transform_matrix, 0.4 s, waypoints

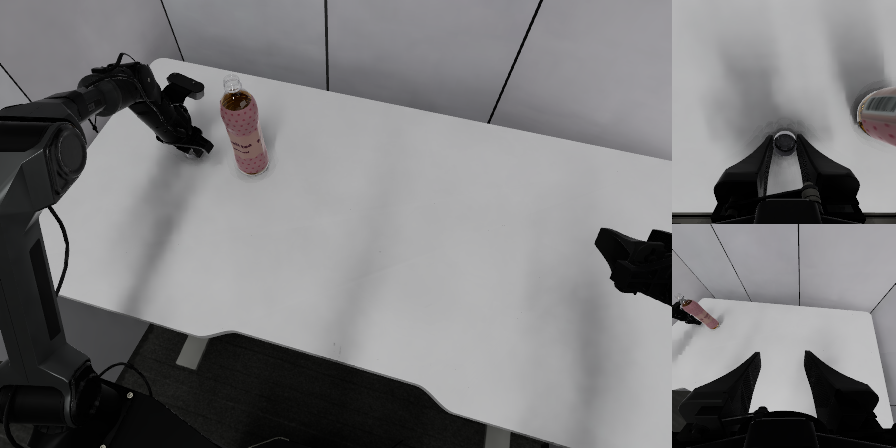R 316 -286 290, 75 33 -57, 31 -94 -15, 55. L 490 405 19, 25 -5 -97, -23 -97 -1, 29. Camera 20 -39 696, 48 14 -86, 28 -96 0
right matrix: 0.582 0.307 0.753 0.316 0.064 -0.940 0.334 -0.286 0.811 -0.146 -0.567 0.290; gripper: 0.055
left matrix: 0.939 -0.230 0.255 0.490 -0.224 -0.973 -0.054 0.405 0.260 -0.006 -0.966 0.019; gripper: 0.029

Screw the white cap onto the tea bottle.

right matrix: 0.604 0.302 0.737 0.316 0.039 -0.936 0.351 -0.279 0.796 -0.183 -0.577 0.293
left matrix: 0.940 -0.226 0.257 0.488 -0.220 -0.974 -0.053 0.404 0.262 -0.007 -0.965 0.035; gripper: 0.000
